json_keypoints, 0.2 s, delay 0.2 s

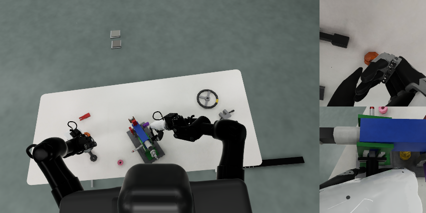R 350 -5 103, -50 41 -77, 84 45 -30, 21, tips -36 124 220, -31 162 204, -40 120 159, -60 125 150, -80 130 142. L 412 397 47, 25 -20 -95, 60 80 0, 44, tips 36 114 225, 30 174 207, 41 123 159, 61 128 151, 82 135 145. Camera 22 -29 1224, 41 -1 -91, -6 -100 -2
{"right": {"points": [409.3, -53.8, 195.6, 332.9, -14.2, 109.5, 366.8, 4.2, 97.4], "thumb": [-36.3, 124.1, 220.2], "index": [-30.9, 161.7, 204.3], "middle": [-39.6, 119.9, 158.6], "ring": [-60.0, 125.0, 150.0], "little": [-80.1, 129.9, 142.2]}, "left": {"points": [381.7, 420.1, 160.7, 431.0, 422.2, 46.8, 392.6, 371.3, 47.1], "thumb": [36.0, 114.4, 225.0], "index": [30.2, 174.4, 207.1], "middle": [41.0, 122.7, 159.2], "ring": [61.3, 127.8, 151.1], "little": [81.7, 134.6, 144.6]}}

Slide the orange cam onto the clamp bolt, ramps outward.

{"right": {"points": [409.3, -53.9, 195.5, 341.5, -9.7, 106.3, 358.3, -0.6, 100.3], "thumb": [-36.3, 123.7, 220.4], "index": [-30.9, 161.6, 204.3], "middle": [-39.5, 119.9, 158.5], "little": [-80.1, 129.9, 142.0]}, "left": {"points": [378.5, 421.3, 159.7, 428.5, 425.6, 45.8, 389.4, 372.1, 45.9], "thumb": [36.0, 114.5, 224.9], "index": [30.2, 174.3, 207.1]}}
